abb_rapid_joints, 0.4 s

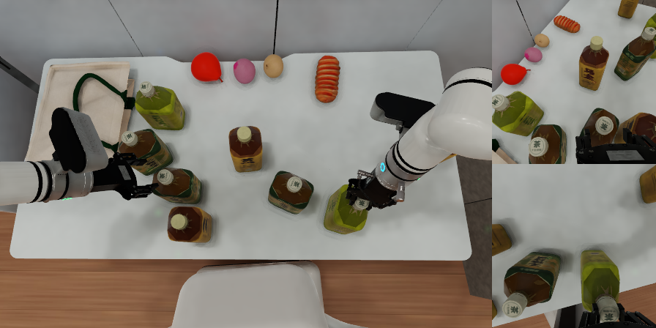R joints 51 69 61 100 92 -100 -106, 241 -213 204, -20 6 -98, -30 -95 0, 30. L joints -14 -79 75 115 -83 -99 26, 297 219 239, 24 -42 -87, -88 -47 -1, 53. Camera 155 -6 848, 25 4 -97, -1 -100 -4
T_ROB_R: MoveAbsJ [51.2,68.7,60.9,100.1,91.7,-99.7,-106.4], vmax, fine, tool0;
T_ROB_R: g_MoveTo 29.6;
T_ROB_L: MoveAbsJ [-13.7,-79.1,75.2,115.4,-82.8,-99.5,26.3], vmax, fine, tool0;
T_ROB_L: g_MoveTo 52.6;

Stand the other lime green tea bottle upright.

T_ROB_R: MoveAbsJ [51.1,68.3,61.3,100.3,91.8,-99.7,-106.4], vmax, fine, tool0;
T_ROB_R: g_MoveTo 0.4;
T_ROB_L: MoveAbsJ [-11.0,-81.1,75.8,116.9,-81.8,-98.3,26.6], vmax, fine, tool0;
T_ROB_L: g_MoveTo 53.8;
